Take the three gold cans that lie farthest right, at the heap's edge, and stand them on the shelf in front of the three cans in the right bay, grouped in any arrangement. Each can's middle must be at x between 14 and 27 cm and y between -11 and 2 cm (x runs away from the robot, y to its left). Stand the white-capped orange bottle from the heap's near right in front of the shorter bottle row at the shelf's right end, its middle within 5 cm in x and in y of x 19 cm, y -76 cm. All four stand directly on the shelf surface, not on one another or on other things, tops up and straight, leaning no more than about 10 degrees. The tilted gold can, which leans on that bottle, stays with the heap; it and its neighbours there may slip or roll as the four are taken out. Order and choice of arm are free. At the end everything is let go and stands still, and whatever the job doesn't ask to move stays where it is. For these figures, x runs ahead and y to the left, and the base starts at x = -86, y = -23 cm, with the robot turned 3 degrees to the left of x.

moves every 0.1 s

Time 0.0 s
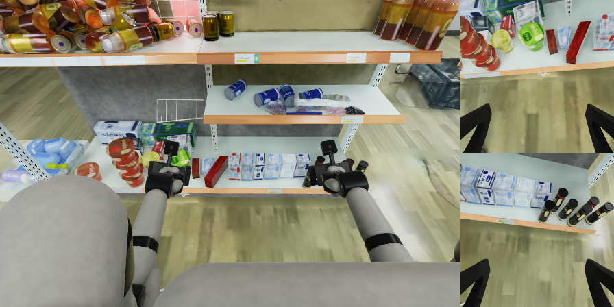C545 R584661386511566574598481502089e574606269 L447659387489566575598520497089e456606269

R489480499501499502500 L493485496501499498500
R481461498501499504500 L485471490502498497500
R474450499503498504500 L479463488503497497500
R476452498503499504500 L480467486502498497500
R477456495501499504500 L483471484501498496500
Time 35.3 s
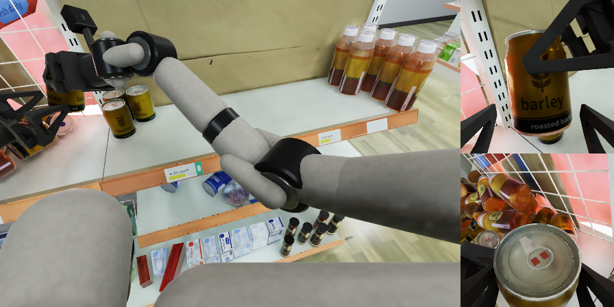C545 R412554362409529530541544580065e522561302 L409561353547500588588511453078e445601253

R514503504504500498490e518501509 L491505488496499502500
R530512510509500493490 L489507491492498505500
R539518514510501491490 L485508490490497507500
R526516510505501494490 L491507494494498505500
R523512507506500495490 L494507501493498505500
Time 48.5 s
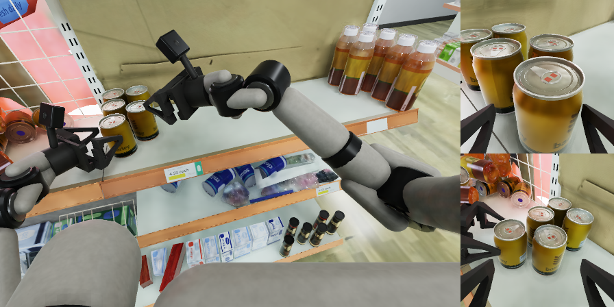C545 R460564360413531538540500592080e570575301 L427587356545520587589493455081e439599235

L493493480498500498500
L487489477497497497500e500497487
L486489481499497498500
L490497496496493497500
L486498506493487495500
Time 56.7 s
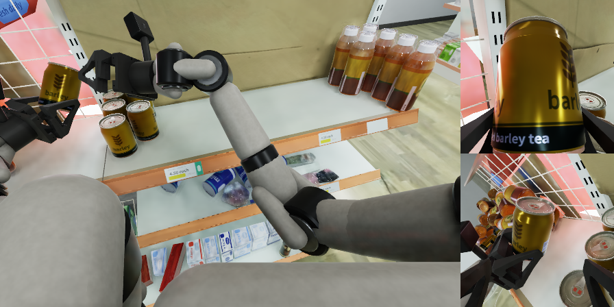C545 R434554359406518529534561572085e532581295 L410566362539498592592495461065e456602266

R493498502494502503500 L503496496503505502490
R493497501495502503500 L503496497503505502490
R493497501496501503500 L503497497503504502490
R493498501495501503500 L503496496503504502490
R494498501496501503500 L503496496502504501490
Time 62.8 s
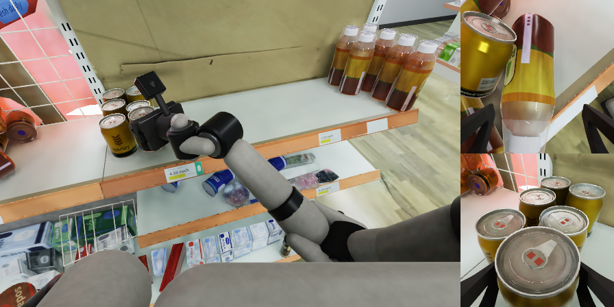C545 R448581360424530557561505579066e548593286 L356581311519572566592511461082e418572228

R495518497500497501490 L484508489493499504500
R496518495e501507492 L496504496
R496511494500497501516e500506493 L501502499
R495504493499497502516 L500502499
R495502494499497501513 L500502499
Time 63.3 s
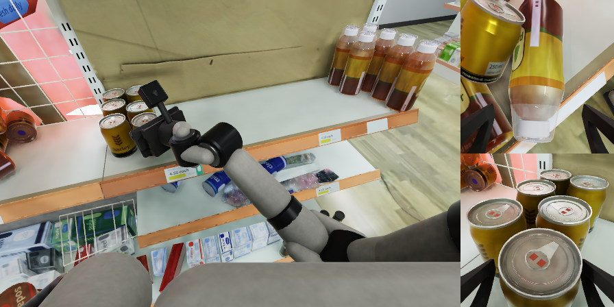C545 R448586360424530557561505579078e547595284 L353582309517575564592511462082e417571229

R496503495 L500502499
R497505495 L500502499
R497505495
R497505496
R498504497
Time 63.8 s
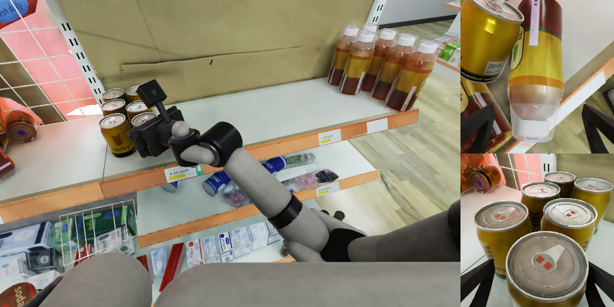C545 R447585359422529556560506580079e548595284 L353582309517575563592511462082e417571229

R499504498
R509498491
R520491485
R526484483
R527485486500499499500
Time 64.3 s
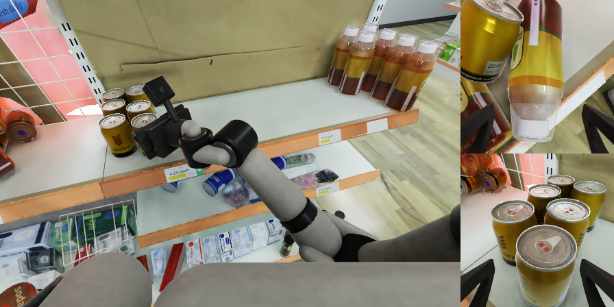C545 R452581354421529554558505581080e553596282 L353582309518575563592511461082e417571229

R522481499501495498500e510501502
R515478510502493499500e507493512
R511476514502494499500
R505478509502493499500
R505484510501495499500
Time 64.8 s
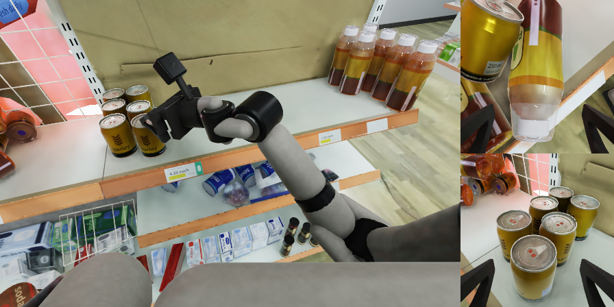C545 R459570356416530545548503588080e557592288 L353582309517575563592511462082e417571229

R504489509501496499500
R502494507500497499500
R503496507500497499500
R503496506
R503495506501498500500
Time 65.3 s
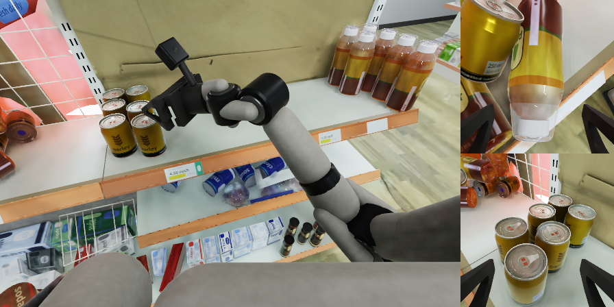C545 R459566358414530541543501590080e559588292 L353582309517575563592511462082e417571229

R502495506500498500500
R503495507500498499500
R502497504
R501499502
R501502501
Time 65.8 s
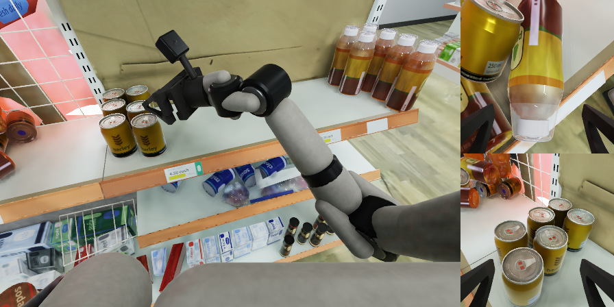C545 R460564360413531539541501591080e559586294 L353582309517575563592511462082e417571229

R502502501
R501502501
R501502501
R501501501
R501501501
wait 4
L502512509495500505500
L504524519489499510500
L505519517492500507500
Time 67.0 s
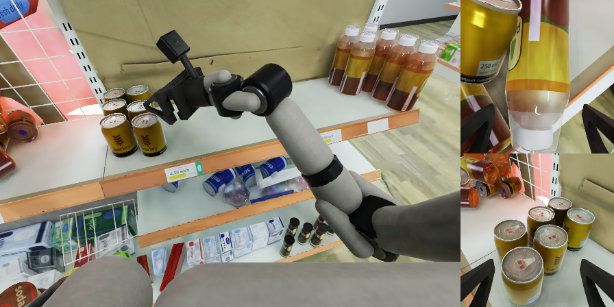C545 R460565360413531539541501591080e559586294 L353587311512581558591514462082e417571229

L504515514495500505500
L501519515496499505500
R501497498507499496500 L503523515496499503500
R501492497513499492500 L503516512e501508507
R501487495517498490500 L501506507501500501469e502509506
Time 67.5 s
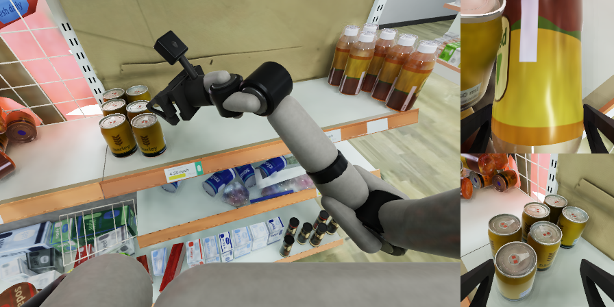C545 R461565361415534541541492591080e562584296 L354596317506586551590517460082e416570231

R500483494518498491500 L502500505502500500469
R502484495518498490505 L507492499501499500481
R501487494517498490505 L514487495501499500481
R501485495518498490500 L519481495501500500481
R501485494518498490500 L517478496
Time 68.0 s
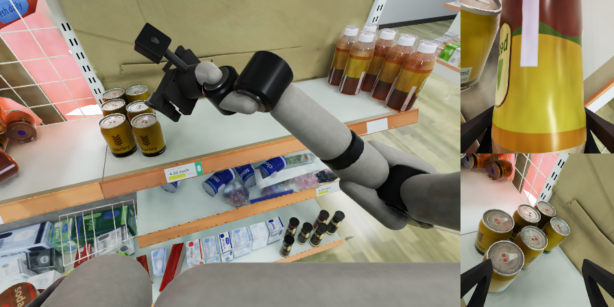C545 R462557358420536549532457584083e569573302 L360593315508586550591515460070e418572228

R501485494518498490500 L520473499502501500490
R501485494517497490500 L523471501502501499490
R501486495515498491500 L526471507501502496490
R500488495514498493500 L526472513501503493490
R499491493512498494500 L524471516501503493490
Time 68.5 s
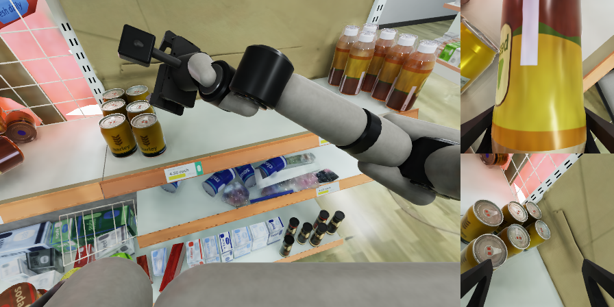C545 R462552356425535555521434572083e574561305 L371582316515586549591507459070e417570228

R500491495512498494505 L526466520502504493490
R500489495512498493505 L528466521501505492490
R500489495512498493500 L529468520501505491490
R499491494512498494500 L528474519500504492490
R498494494512498494500 L530482517499503491490
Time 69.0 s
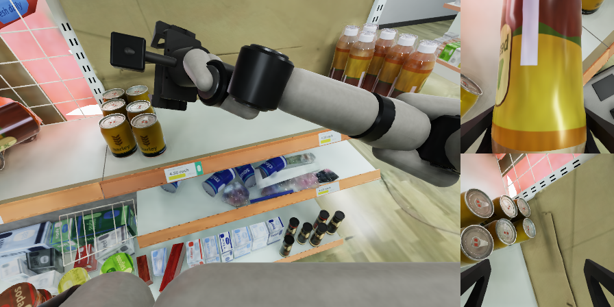C545 R463548355428534560511419558087e577552307 L384569324531583547588494453070e413560233

R498495494512498493500 L531482518499504491490
R498495495512498493500e503477501 L532482518500504492490
R498496496512498494500 L534487518500503492490
R498498497512499494500 L535487518500503492490
R498500498513499494500 L535486518501503494490
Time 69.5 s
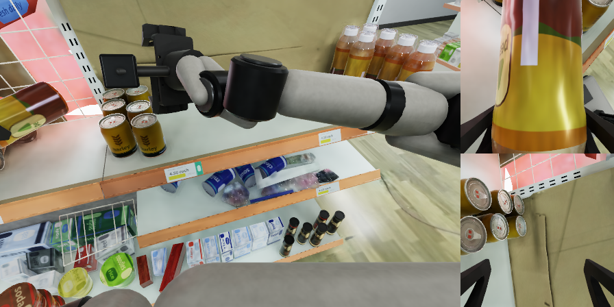C545 R462547353430531564500410544087e578543307 L397564331544578544585480450070e411555238

R497500497513498494500 L538488519501504495490
R498501498512499494500 L538490518501504494490
R498500498512499493500 L536491518501503494490
R497501497512498493500 L536491518501503494490
R497500497512498494500 L537492517500503495490
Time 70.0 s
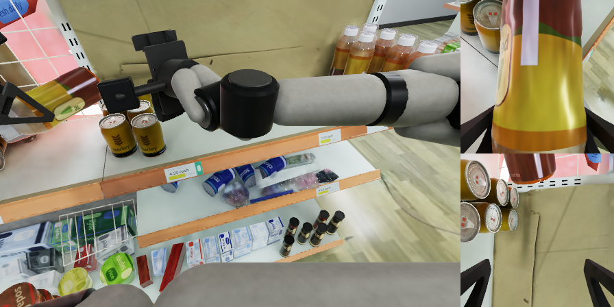C545 R461548352432527568488404526087e577535307 L414562339554573541579471447070e410551244

R496500496512498494500 L537492516500503495490
R496500496512498494500 L538492517501503494490
R495499496512498495500 L535492515501503494490
R496500497508499497500 L522494510500502497490
R497500497506499497500 L515494508500501497490e495493507
